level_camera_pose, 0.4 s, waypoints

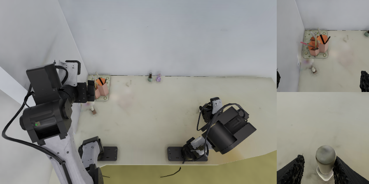R 398 793 387, -28 52 81, 95 5 30, 37. L -200 461 310, 0 63 78, 100 1 -1, 94. Camera 856, 2 85 52, 100 -3 0
R599698347472552581595505530037 L450615327500563578600501499094

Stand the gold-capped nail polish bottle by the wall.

R601698348475554581596500529036
